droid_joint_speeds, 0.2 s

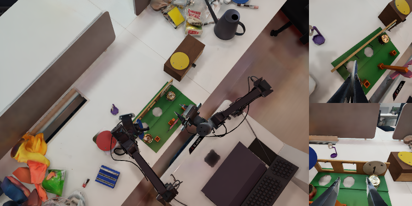R joints 76 74 45 -3 67 31, 239 -50 207, 96 7 -25, 8 -100 1, 46. L joints -9 91 86 -58 30 19, 357 156 212, 28 -56 -78, -62 -72 30, 4. Camera 152 249 1498, 16 -18 -97, -76 -65 0

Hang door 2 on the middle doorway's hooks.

[0.11, 0.41, 0.38, -0.05, 0.06, 0.10, 0.59, -0.40, 0.03, 0.20, -0.01, -0.75, -0.82, 1.00]
